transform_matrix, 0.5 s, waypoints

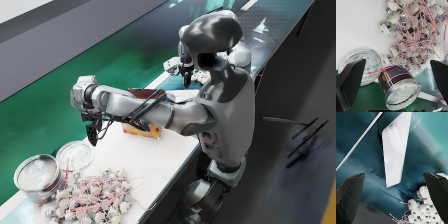R 241 -189 113, 0 0 -100, 71 -71 0, 72. L 272 271 176, -27 28 -92, -61 69 39, 81. Camera -207 530 833, 40 -54 -74, -80 -60 0
right matrix: 0.709 0.705 -0.004 0.241 0.705 -0.709 -0.005 -0.189 -0.006 0.000 -1.000 0.113; gripper: 0.072
left matrix: -0.746 -0.611 -0.265 0.272 -0.666 0.690 0.283 0.271 0.010 0.388 -0.922 0.176; gripper: 0.081

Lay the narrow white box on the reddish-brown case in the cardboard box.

right matrix: 0.712 0.702 -0.001 0.241 0.702 -0.712 -0.003 -0.188 -0.003 0.001 -1.000 0.030
left matrix: -0.746 -0.611 -0.266 0.272 -0.666 0.690 0.283 0.271 0.011 0.388 -0.922 0.176
